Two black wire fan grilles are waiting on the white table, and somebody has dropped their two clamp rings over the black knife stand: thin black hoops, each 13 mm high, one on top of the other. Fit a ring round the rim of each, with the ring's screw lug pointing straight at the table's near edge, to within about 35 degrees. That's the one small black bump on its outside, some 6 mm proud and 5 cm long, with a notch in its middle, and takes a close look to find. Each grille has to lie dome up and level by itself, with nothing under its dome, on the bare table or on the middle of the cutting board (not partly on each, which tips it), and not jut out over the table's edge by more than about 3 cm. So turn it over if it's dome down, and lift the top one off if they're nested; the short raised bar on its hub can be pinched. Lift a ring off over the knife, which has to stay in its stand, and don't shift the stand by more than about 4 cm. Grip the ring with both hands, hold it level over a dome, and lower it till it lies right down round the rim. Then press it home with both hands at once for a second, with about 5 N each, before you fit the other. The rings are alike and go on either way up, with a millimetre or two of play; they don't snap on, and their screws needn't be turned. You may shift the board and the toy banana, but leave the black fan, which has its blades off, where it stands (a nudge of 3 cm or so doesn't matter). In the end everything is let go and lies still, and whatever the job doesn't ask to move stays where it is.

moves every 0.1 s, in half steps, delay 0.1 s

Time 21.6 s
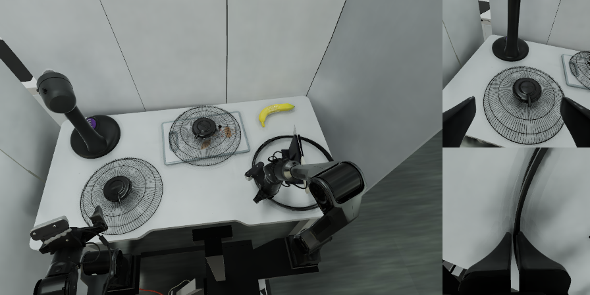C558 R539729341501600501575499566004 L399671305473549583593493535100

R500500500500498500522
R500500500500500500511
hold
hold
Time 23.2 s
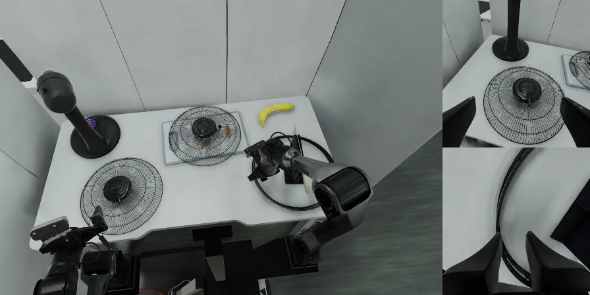C558 R537714358507599513589488544026 L399671305473549583593493535100

R476494628546588507500
R472512603547584518500
R470522581547578527500
R472526551536558526500
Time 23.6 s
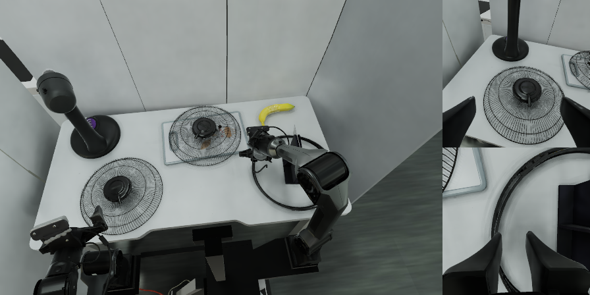C558 R534716378516593534599488488026 L399671305473549583593493535100

R476524528527542526500
R485516510515522515500
R489508503505510507500
R493502501
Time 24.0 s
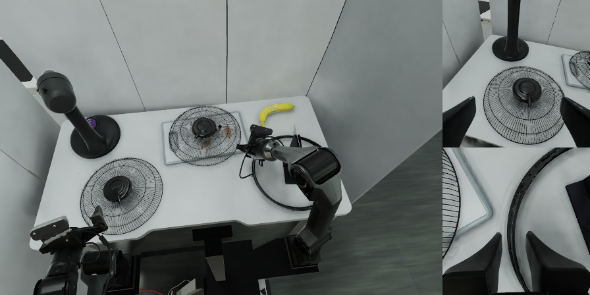C558 R532719382514590542595500469026 L399671305473549583593493535100

R494502499
R494500499
R494500499
R496500500
hold
